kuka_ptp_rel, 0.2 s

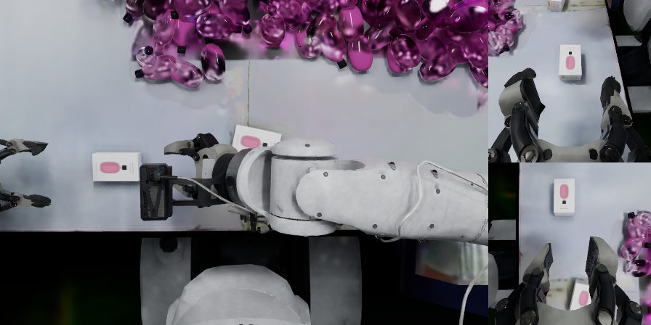R joints -37 -58 9 -118 -41 -8 50, 238 104 134, 0 71 -71, 100 0 0, 44. L joints 20 -11 29 -83 84 -32 65, 225 317 104, 0 -91 -41, -100 0 1, 75. Camera 328 -5 863, -12 1 -99, -1 -100 -1

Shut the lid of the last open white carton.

END
